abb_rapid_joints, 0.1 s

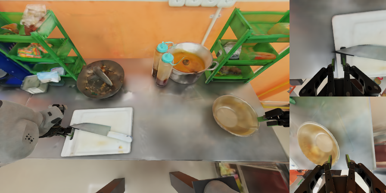R joints -8 4 -44 -143 25 134 -45, 295 -607 93, 11 28 -95, -41 -86 -30, 53. L joints 22 4 -5 -162 1 166 22, 346 413 21, 0 0 -100, -8 -100 0, 31. Camera 200 2 628, 48 -4 -87, -10 -100 -1
T_ROB_R: MoveAbsJ [-8.0,4.4,-44.2,-143.2,24.7,133.7,-45.1], vmax, fine, tool0;
T_ROB_R: g_MoveTo 53.0;
T_ROB_L: MoveAbsJ [22.2,3.9,-5.1,-162.3,1.0,165.5,21.7], vmax, fine, tool0;
T_ROB_L: g_MoveTo 31.1;

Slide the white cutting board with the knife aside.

T_ROB_R: MoveAbsJ [-8.0,-0.3,-45.4,-142.2,20.5,130.9,-42.7], vmax, fine, tool0;
T_ROB_L: MoveAbsJ [22.1,5.3,-4.5,-162.1,2.1,167.0,20.4], vmax, fine, tool0;
T_ROB_L: g_MoveTo 31.6;
